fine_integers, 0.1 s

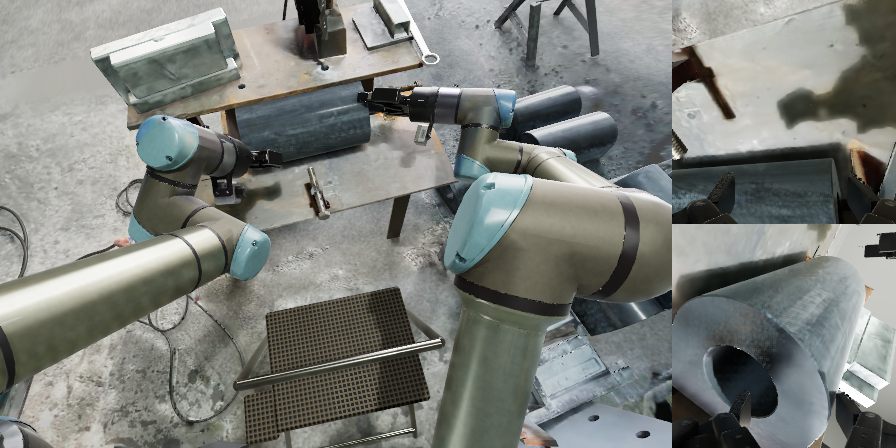R 835 -33 128, 24 95 -19, -49 28 83, 69. L 653 195 107, 51 -11 -85, -4 99 -16, 87. Camera 206 -56 730, 44 9 -89, 9 -99 -5
83498,-3326,12801,-3415,20688,15932,6933,65282,19500,10737,-1133,25978,-1926,8738

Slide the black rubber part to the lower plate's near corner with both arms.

83265,-2579,12678,-3389,20710,15939,6966,65281,19493,10737,-1137,25978,-1926,8760
